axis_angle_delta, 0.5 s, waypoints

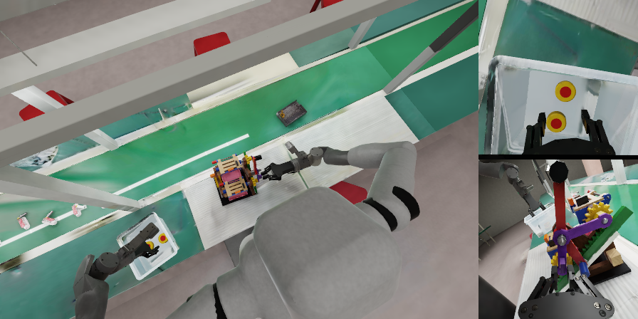R 262 -96 101, 13 99 -1, 89 -12 -44, 15. L 223 450 88, 11 -25 -96, -92 -38 -1, 57. Camera 129 95 1014, 26 -13 -96, -45 -89 0

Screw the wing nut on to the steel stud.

right position: 6.5 -8.5 -0.5; rotation: -0.98 0.10 0.18 22.2; gripper: 5.5
left position: 0.0 0.0 0.0; rotation: -0.51 0.40 0.76 0.1; gripper: 5.7
